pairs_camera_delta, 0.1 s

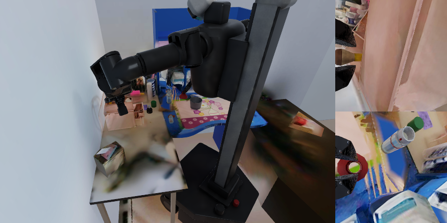R 130 -156 1450, -52 64 57, 27 -51 82, 25. L -369 -72 1213, -43 16 89, -83 32 -45, 33. Camera 795, 0 -81 -58

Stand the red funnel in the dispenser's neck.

R: position x=-11 y=-16 z=-29 rotation rx=-10.5 ry=-1.3 rz=+11.2 grip=-25 | L: position x=+16 y=-14 z=-37 rotation rx=+0.6 ry=+0.2 rz=-0.8 grip=+5
